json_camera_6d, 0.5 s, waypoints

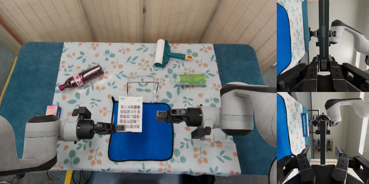R 85 95 688, -100 -3 3, -1 -39 -92, 55. L -69 142 668, 100 -2 0, -1 -40 -92, 17. Camera 853, -1 -39 -92
{"right": {"position": [0.085, 0.095, 0.688], "rotation": [-0.037, 0.918, -0.394, -0.015, -0.395, -0.919], "gripper": 0.055}, "left": {"position": [-0.069, 0.142, 0.668], "rotation": [-0.020, -0.916, 0.401, -0.006, -0.401, -0.916], "gripper": 0.017}}

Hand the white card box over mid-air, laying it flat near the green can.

{"right": {"position": [0.007, 0.091, 0.691], "rotation": [-0.045, 0.915, -0.401, -0.026, -0.403, -0.915], "gripper": 0.055}, "left": {"position": [-0.069, 0.141, 0.666], "rotation": [-0.017, -0.917, 0.397, -0.005, -0.397, -0.918], "gripper": 0.000}}
